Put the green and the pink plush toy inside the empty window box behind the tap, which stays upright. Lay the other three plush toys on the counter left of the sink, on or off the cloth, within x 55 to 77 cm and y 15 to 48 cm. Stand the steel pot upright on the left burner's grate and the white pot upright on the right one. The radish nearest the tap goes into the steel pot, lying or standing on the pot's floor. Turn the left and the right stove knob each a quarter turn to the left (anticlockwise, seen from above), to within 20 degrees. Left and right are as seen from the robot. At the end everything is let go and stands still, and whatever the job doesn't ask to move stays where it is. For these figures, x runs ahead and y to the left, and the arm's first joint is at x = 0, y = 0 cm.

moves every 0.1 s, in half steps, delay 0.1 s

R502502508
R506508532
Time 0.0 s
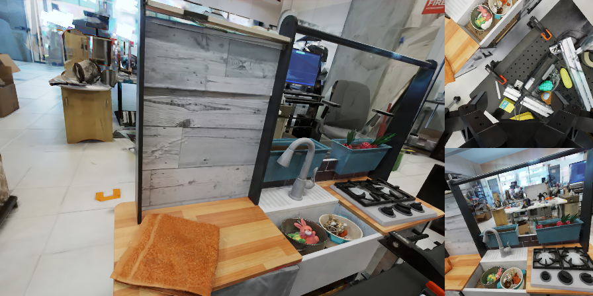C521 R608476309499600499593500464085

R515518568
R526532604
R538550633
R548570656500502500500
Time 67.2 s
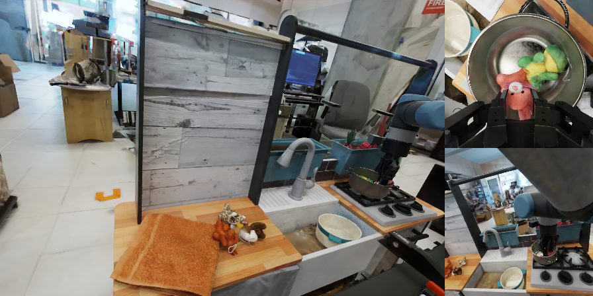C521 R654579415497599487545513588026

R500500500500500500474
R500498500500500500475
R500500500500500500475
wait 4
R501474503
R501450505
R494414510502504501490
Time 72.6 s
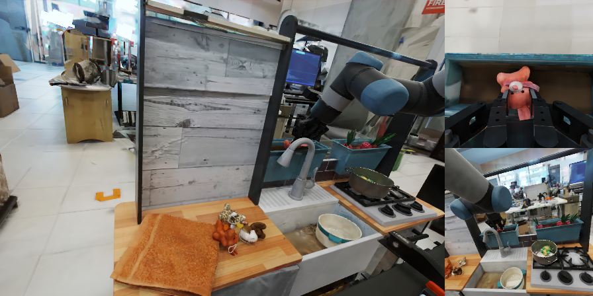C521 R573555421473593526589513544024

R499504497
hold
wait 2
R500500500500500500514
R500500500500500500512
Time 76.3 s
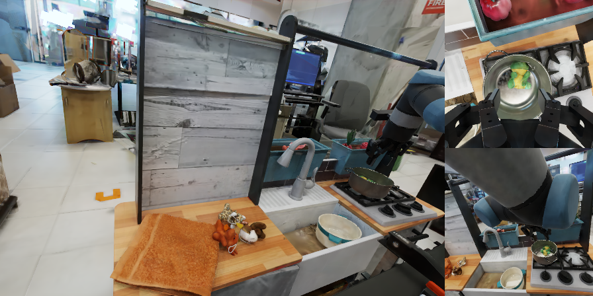C521 R646560419511596527598485511052

R499508497
R500504500
hold
hold
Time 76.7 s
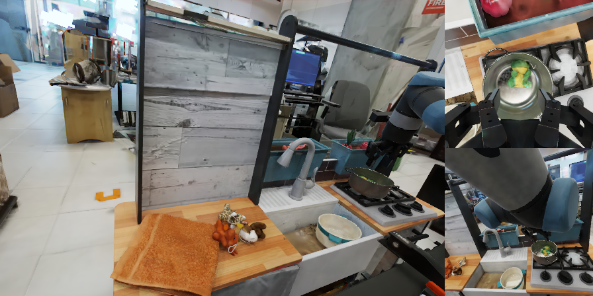C521 R646562419511596526598485511052

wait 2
R506544518503502502500
R518628544510506506500
R523662551512506507500
R516608531509504505500
R506532509
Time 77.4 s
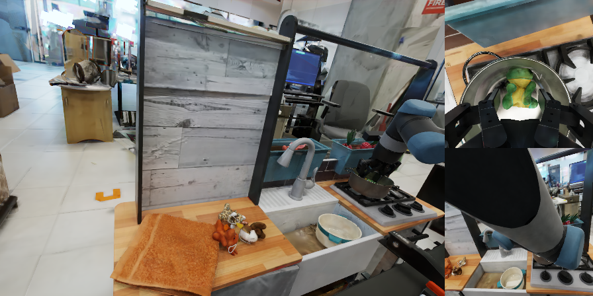C521 R649583426509594531599488508052

hold
hold
hold
R500498500500500500460
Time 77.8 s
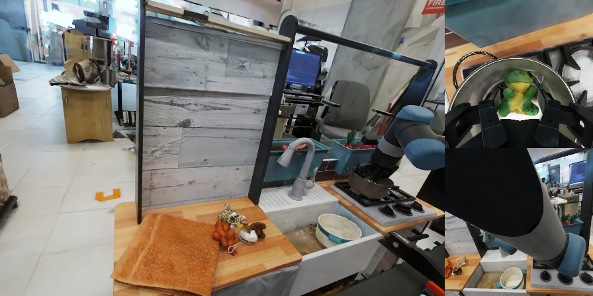C521 R649583426509594532599488508052

R500498500500500500460
R500500500500500500460
R500500500500500500464
R500498500500500500467
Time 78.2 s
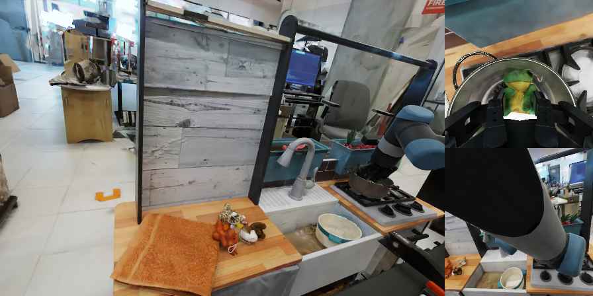C521 R649583426509594532599488508033

R500498500500500500467
R500500500500500500467
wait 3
R498478492
R495456485
R490420478500498500490
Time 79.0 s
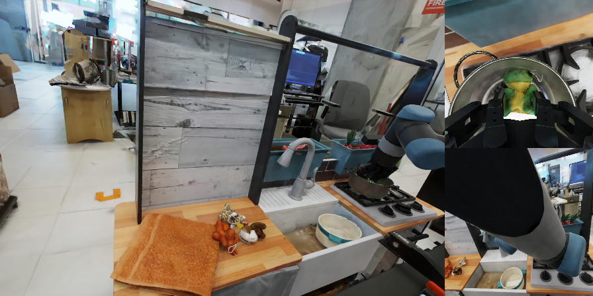C521 R648580424509594532599488508033

R484400476502494501490
R476384481502482504490
R468382488502472504490
R465384495502466504490
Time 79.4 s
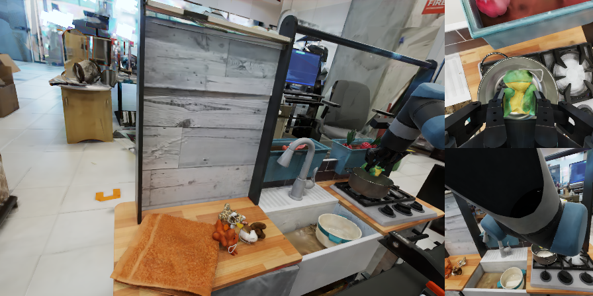C521 R645562421504594533598490517033

R465388495502466504490
R472412497502474504490
R479434496502480504490
R491466499502490501490
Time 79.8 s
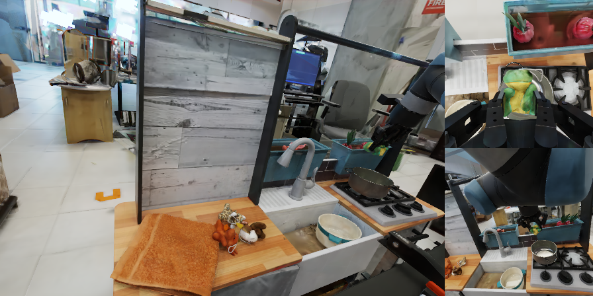C521 R640546420496594535594491533033

R496482500
R501496498
R500496500
R498494499
R500496500
hold
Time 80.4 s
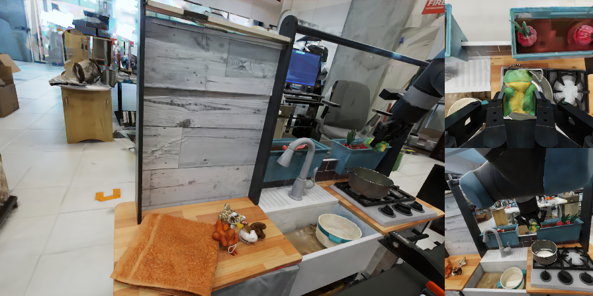C521 R639544420495594535593491535033

hold
hold
R471498508
R401496524
R311494538
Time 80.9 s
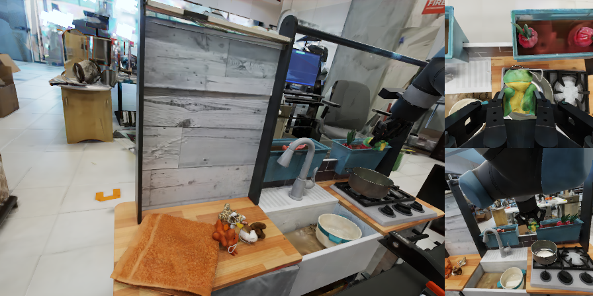C521 R634543422496593535593491535033

R251494536
R253496521
R320500508
R414506499
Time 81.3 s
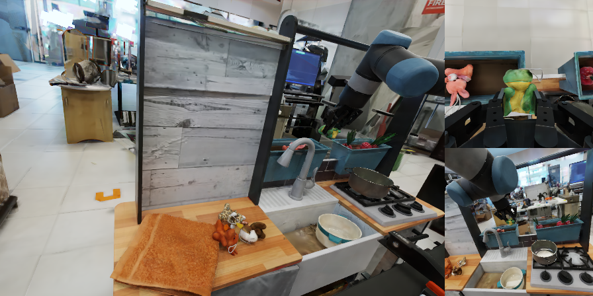C521 R592540427495593536593491535033

R477508500
R498510499
R500508500
R500510500
R498510499
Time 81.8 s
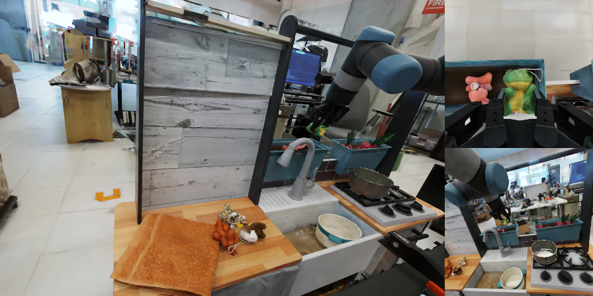C521 R589541427495593535593491535033

R500506500
hold
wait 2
R498534503
R490596508
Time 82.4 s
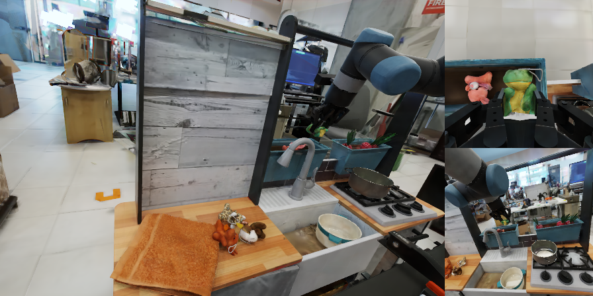C521 R589542427495594535593491535033

R488620509
R490578505
R496522502
hold
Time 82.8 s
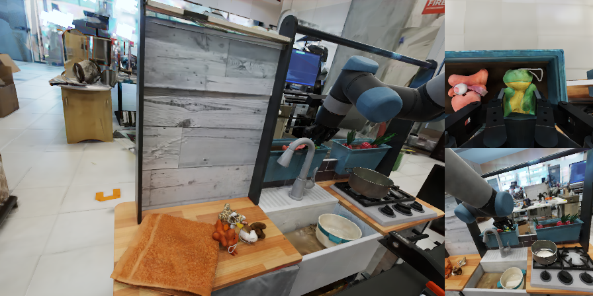C521 R588558428496594534593491535033

R499498502
hold
hold
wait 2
R500498500500500500514
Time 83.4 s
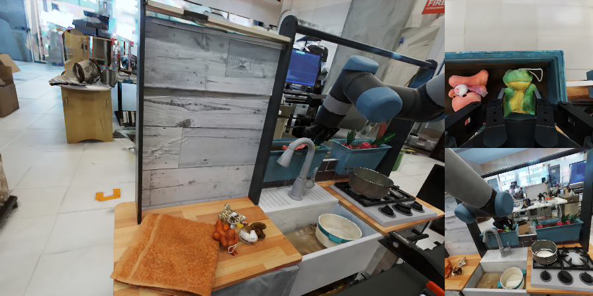C521 R588558428496594535593491535033

R500498500500500500512
R500498500500500500512
R500498500500500500508
R502478497
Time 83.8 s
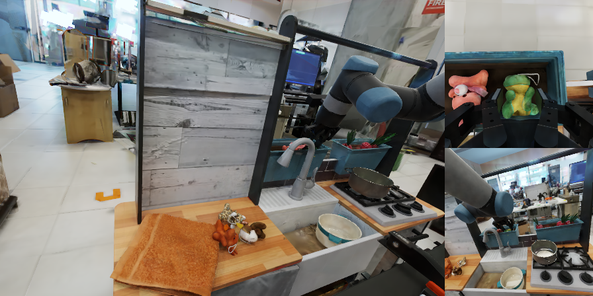C521 R588558428495594535593491535045

R503456495
R516426477500500500487
R527410463500500500487
R542408442500500500487
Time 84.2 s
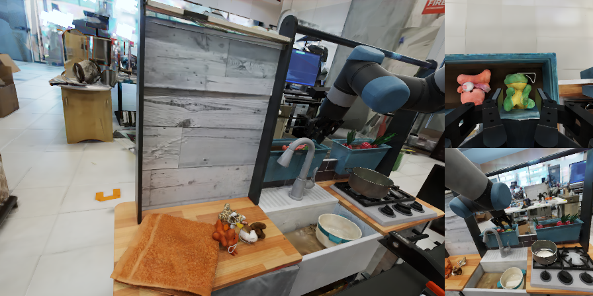C521 R590547425496594535593491535033

R549416434
R555424425
R555422425
R553424427
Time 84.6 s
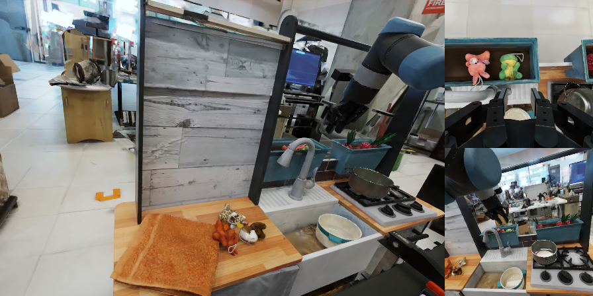C521 R598533412496594535593491535032

R552426429
R540444445
R530458458
R515480479
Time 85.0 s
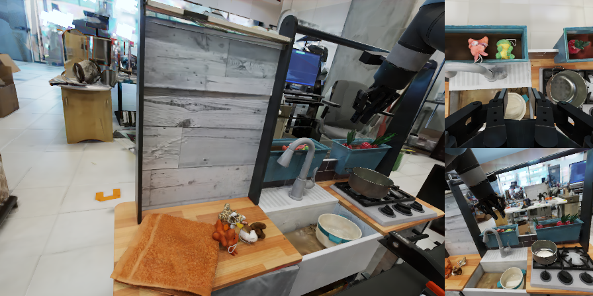C521 R605522402496593535593491535032

R509490489
R504498498
R504498498
hold
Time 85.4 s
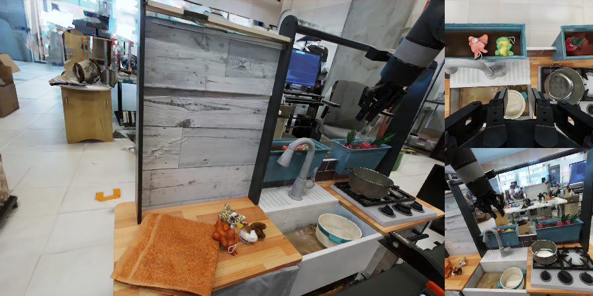C521 R606521401496594535593491535032

hold
hold
R495530497495502501500
R481610489481506500500
R462712470463508499500
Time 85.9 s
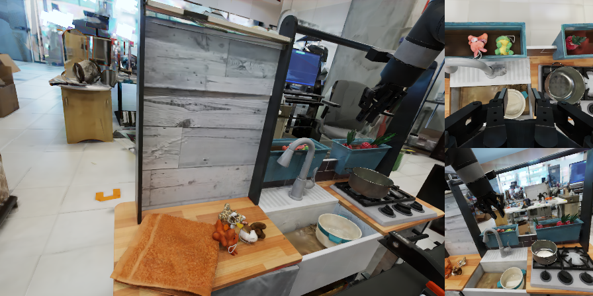C521 R606527400496595532594493534032

R448788443452510494500
R464700455467506496500
R466696440468506495500
R470682433471506494500
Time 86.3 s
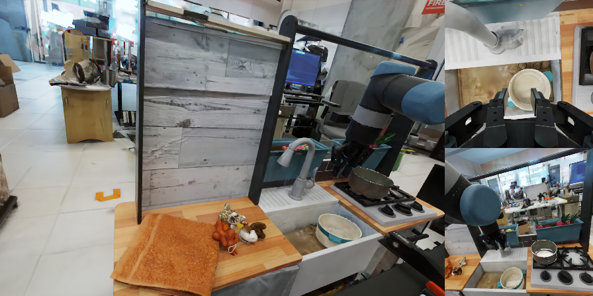C521 R599566392499600509595498531032

R470686426470506491500
R485586463486504496500
R494524491
R496506502
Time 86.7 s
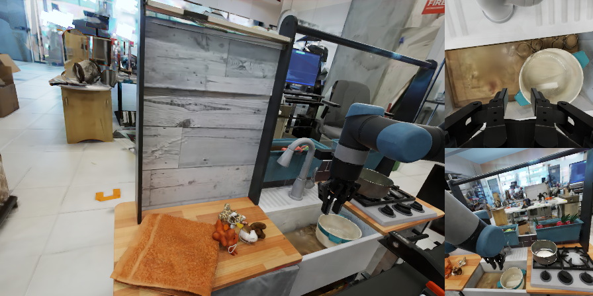C521 R595589382502600496596500528032

R499506502
R499506502
R497504501
hold
hold
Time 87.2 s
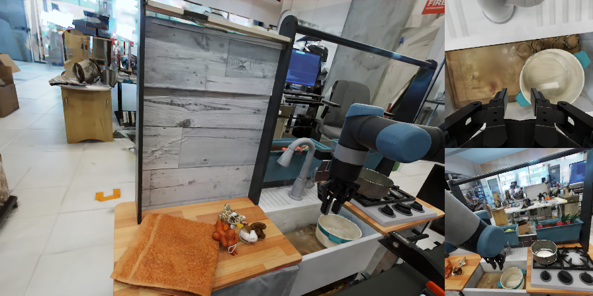C521 R595589382502600496596500528032

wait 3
R502538501
R503610499
R503638495
R503592495
R504526498
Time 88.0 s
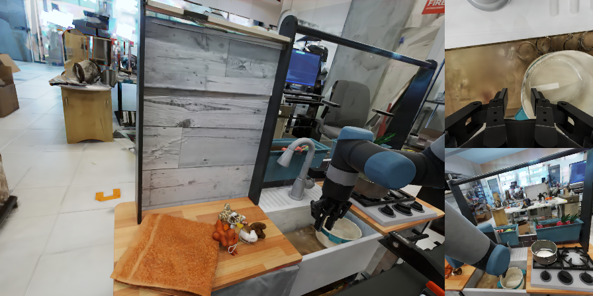C521 R595608381502600496596500528032

hold
hold
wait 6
R499498502501500498468
R499498502501500498468
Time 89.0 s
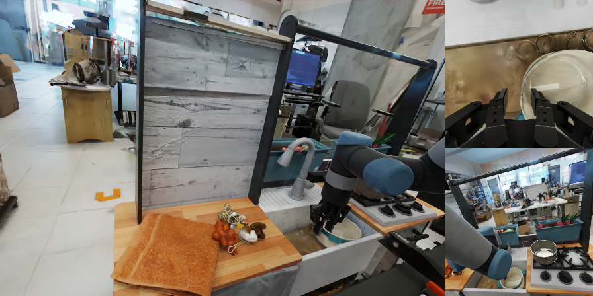C521 R596608381502600496596499528032

R499498502500500500469
R499498502500500500484
R498500499500500500493
R498500499500500500493
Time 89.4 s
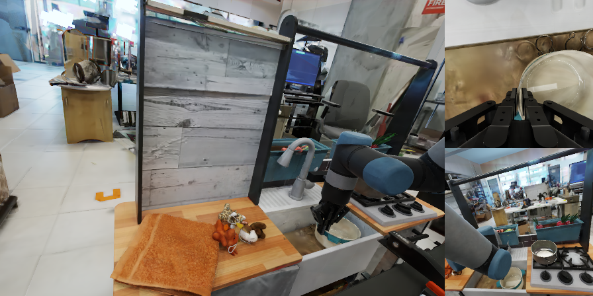C521 R596608382502600496596499528007

R497492501500500500493
R497486501
R492478505
R488476509
R488452509
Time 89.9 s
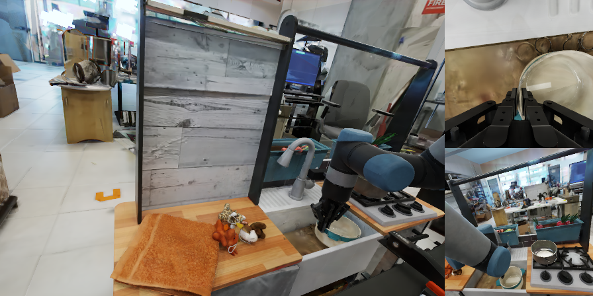C521 R595605383502600496596499528007

R492430505
R497404501
R499396497
R508394491500492500493
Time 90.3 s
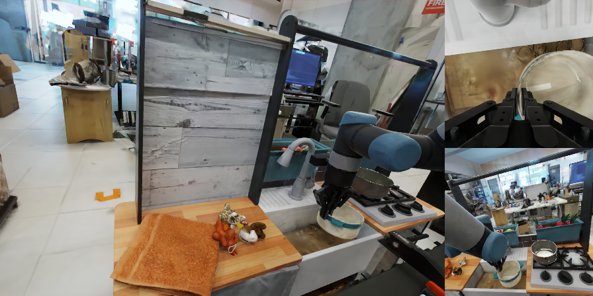C521 R594590383502600496596499528007

R517396484502484501493
R531400476502476501493
R538402472503472502493
R544406470502468501493
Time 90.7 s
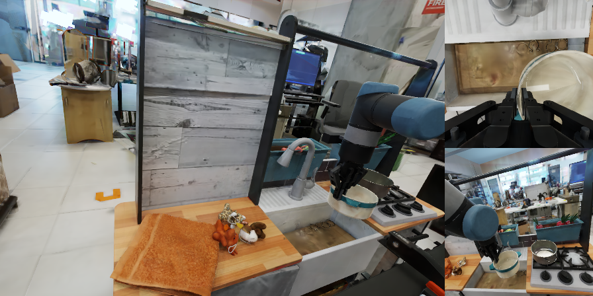C521 R599571380502600498592499540007

R544408470501468503493
R536426475501474503493
R527444479502482501493
R513474487500492500493
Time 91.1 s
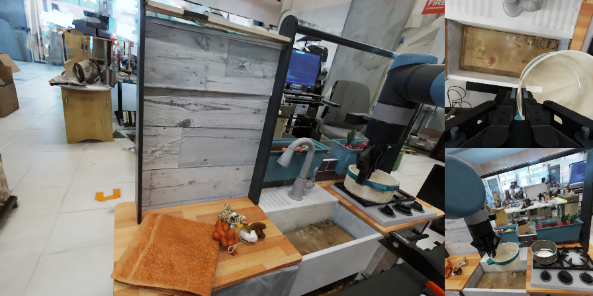C521 R605557376501600500583499555007

R506490494
hold
hold
hold
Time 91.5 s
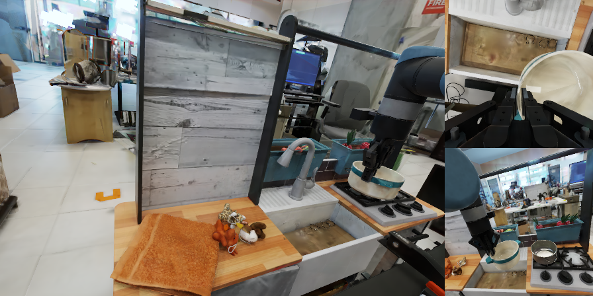C521 R606555375501600499583500556007

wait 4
R509500508500498500493
R533500534502494501493
R568500569502488501493
R607502602502482501493
R640504620501476503493
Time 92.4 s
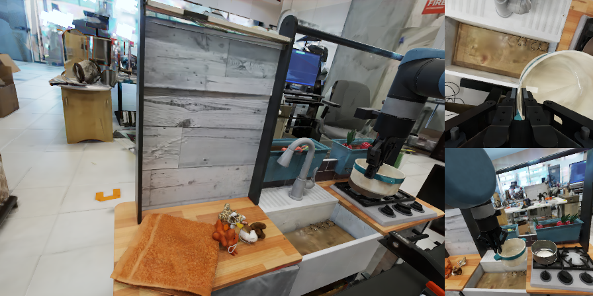C521 R617555386500600501579499561007

R668504625501474503493
R686506617501474503493
R693506603503474502493
R687508585503474502493
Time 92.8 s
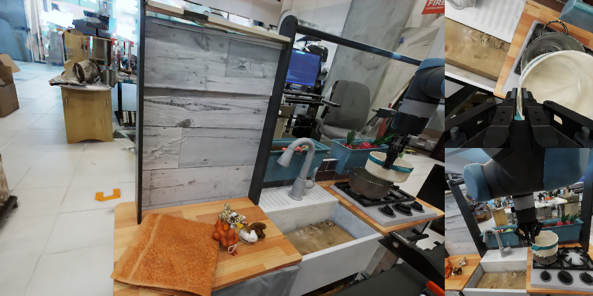C521 R650555408499600502568500573007

R667508564503478502493
R635508544502482501493
R586506524500490500493
R536504510
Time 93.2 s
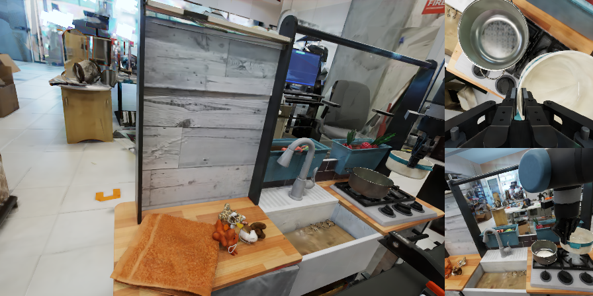C521 R676556417498600503559499581007

R506504501
R498504499
R498504499
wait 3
R493540512
R480610532
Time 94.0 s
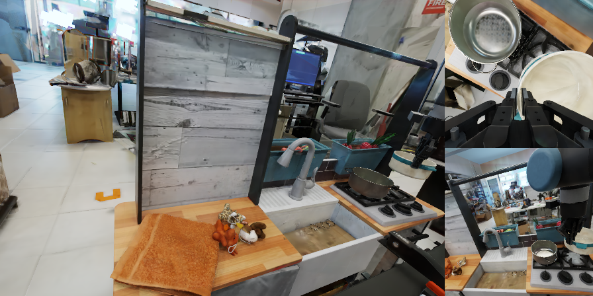C521 R677557418498600503558499581007

R473638540
R482590526
R494526510
R500496504
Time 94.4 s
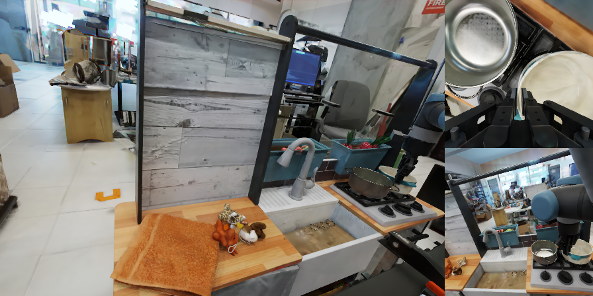C521 R673575422498600502558500581007

R500496504
R498496503
R498496503
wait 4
R502498501502500501514
R502498501502500501514
